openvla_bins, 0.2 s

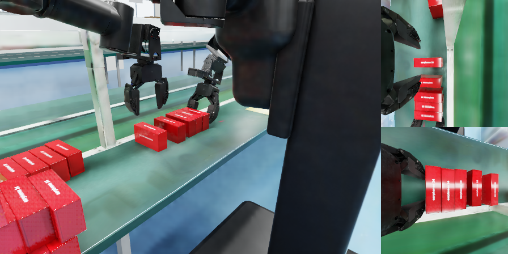R 32 -17 1017, -27 96 6, -75 -26 61, 69. L -135 -41 797, -1 93 38, 65 -28 70, 82. Camera 375, 1 -93 -38

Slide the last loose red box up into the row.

114 134 113 128 128 128 217 129 128 128 128 128 128 255
